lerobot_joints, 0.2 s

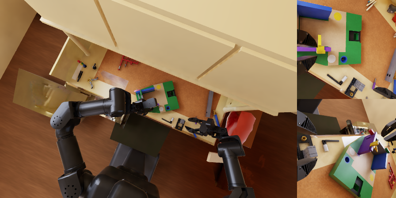R joints 77 -121 -53 -82 -71 3 64, 469 -229 101, -7 79 -61, 95 -13 -29, 50. L joints -96 42 -83 -103 107 68 17, 480 53 160, 28 -40 -87, -81 -58 1, 18. Camera 413 46 1126, 11 4 -99, 38 -93 0
{"right_j1.pos": 76.9, "right_j2.pos": -120.8, "right_j3.pos": -53.0, "right_j4.pos": -81.6, "right_j5.pos": -70.8, "right_j6.pos": 3.4, "right_j7.pos": 64.4, "right_grip.pos": 53, "left_j1.pos": -96.1, "left_j2.pos": 42.5, "left_j3.pos": -83.5, "left_j4.pos": -103.1, "left_j5.pos": 107.3, "left_j6.pos": 67.5, "left_j7.pos": 17.1, "left_grip.pos": 19}

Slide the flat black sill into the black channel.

{"right_j1.pos": 77.4, "right_j2.pos": -120.1, "right_j3.pos": -52.7, "right_j4.pos": -81.0, "right_j5.pos": -67.5, "right_j6.pos": -0.3, "right_j7.pos": 63.8, "right_grip.pos": 53, "left_j1.pos": -96.1, "left_j2.pos": 42.5, "left_j3.pos": -83.5, "left_j4.pos": -103.1, "left_j5.pos": 107.3, "left_j6.pos": 67.5, "left_j7.pos": 17.1, "left_grip.pos": 19}
